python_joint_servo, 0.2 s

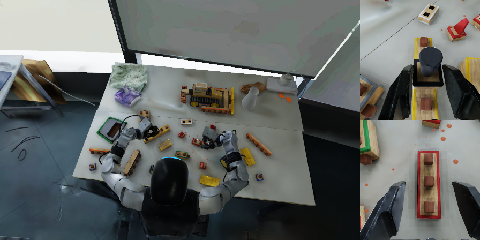R joints -51 -51 33 21 19 27 70, 346 -132 44, 20 65 -73, 95 -32 -2, 51. L joints -48 55 -36 21 -46 20 -45, 388 126 65, 49 -70 -52, -82 -58 2, 31. Camera -153 -39 1107, 51 3 -86, 7 -100 0
right.servo_j([-0.892, -0.882, 0.584, 0.366, 0.326, 0.468, 1.230])
right.gripper.move(0.051)
left.servo_j([-0.842, 0.961, -0.632, 0.370, -0.807, 0.352, -0.779])
left.gripper.move(0.031)

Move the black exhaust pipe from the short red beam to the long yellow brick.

right.gripper.move(0.052)
left.servo_j([-0.843, 0.957, -0.640, 0.375, -0.797, 0.350, -0.781])
left.gripper.move(0.000)
